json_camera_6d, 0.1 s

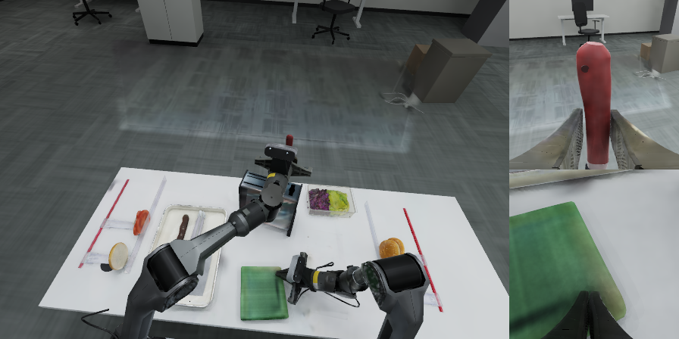R 84 355 841, -78 13 61, 37 -70 62, 0. L 101 -57 752, 31 -66 69, 95 22 -21, 20. Camera 897, 3 -66 -75
{"right": {"position": [0.084, 0.355, 0.841], "rotation": [-0.501, -0.705, -0.501, 0.365, -0.698, 0.616], "gripper": 0.000}, "left": {"position": [0.101, -0.057, 0.752], "rotation": [0.013, -0.719, -0.695, 0.950, 0.225, -0.215], "gripper": 0.020}}

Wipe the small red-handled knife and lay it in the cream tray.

{"right": {"position": [0.086, 0.362, 0.843], "rotation": [-0.523, -0.704, -0.480, 0.361, -0.693, 0.624], "gripper": 0.000}, "left": {"position": [0.098, -0.073, 0.724], "rotation": [-0.016, -0.690, -0.724, 0.947, 0.222, -0.232], "gripper": 0.000}}
